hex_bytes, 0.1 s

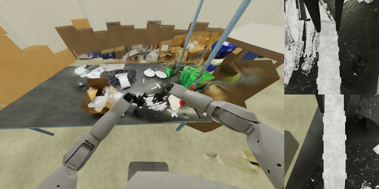R 105 649 470, -68 68 -26, -31 6 95, 18. L 22 636 444, 68 71 21, 28 2 -96, 18. Base. Camera 863, -1 75 66, 100 2 0

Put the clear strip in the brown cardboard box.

8008008008008008007DC800800800800800800FFF800800800
